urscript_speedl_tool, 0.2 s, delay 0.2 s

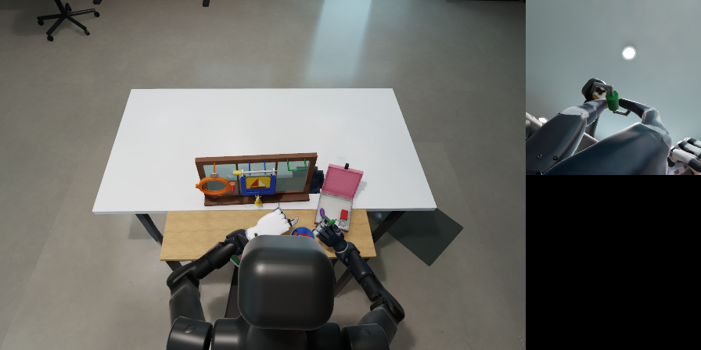R 245 958 452, -15 -97 -19, -65 -4 76, 12, tips 1 93 167, 1 131 179, -12 97 120, -32 101 120, -51 103 118. L 121 1020 492, 60 49 63, 67 -74 -6, 31, tips -13 108 156, -14 162 161, 5 116 106, 20 117 104, 41 119 104. Camera 1200, 1 83 56, 100 -1 0

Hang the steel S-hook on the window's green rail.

speedl(in_tool([0.027, -0.029, -0.002, 0.15, 0.37, -0.07]), a=5) # right
rq_move(255) # right
set_thumb([0.000, 0.000, 0.000]) # right
set_index([0.000, 0.000, 0.000]) # right
set_middle([0.000, 0.000, 0.000]) # right
set_ring([0.000, 0.000, 0.000]) # right
set_little([0.000, 0.000, 0.000]) # right
speedl(in_tool([-0.080, 0.128, -0.012, -0.21, -0.43, -0.55]), a=5) # left
rq_move(169) # left
set_thumb([0.000, 0.000, 0.000]) # left
set_index([0.000, 0.000, 0.000]) # left
set_middle([0.000, 0.000, 0.000]) # left
set_ring([0.000, 0.000, 0.000]) # left
set_little([0.000, 0.000, 0.000]) # left
